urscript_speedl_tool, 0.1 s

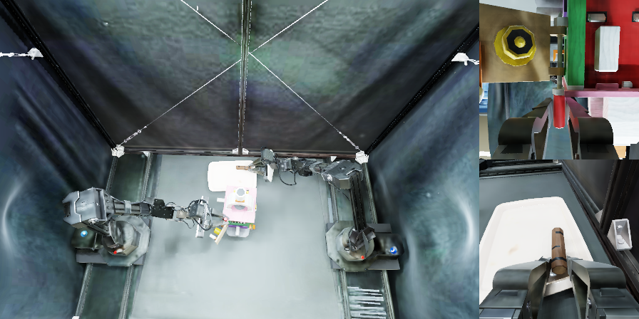R 75 1232 562, -89 44 11, 14 4 99, 17. L -29 1083 272, 98 17 -10, 10 0 100, 9. Camera 1254, 2 90 44, 100 -2 0

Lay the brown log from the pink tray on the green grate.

speedl(in_tool([0.009, 0.001, -0.004, 0.00, 0.00, 0.00]), a=5) # right
rq_move(255) # right
speedl(in_tool([0.000, 0.000, 0.000, 0.00, 0.00, 0.00]), a=5) # left
rq_move(255) # left
